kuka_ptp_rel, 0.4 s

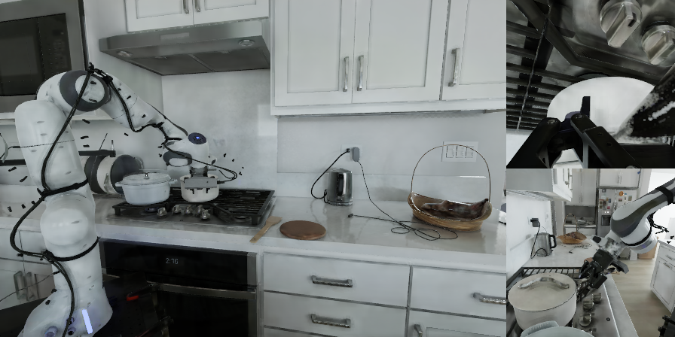R joints -1 -8 28 -138 61 148 -90, 481 315 117, 22 59 -77, -94 35 1, 58. Camera 79 -820 398, 52 84 -14, 85 -53 -1

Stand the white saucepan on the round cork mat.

PTP_REL {A1 0.58, A2 -0.07, A3 -0.50, A4 -0.08, A5 0.03, A6 0.13, A7 -0.12}
GRIP(17.5)
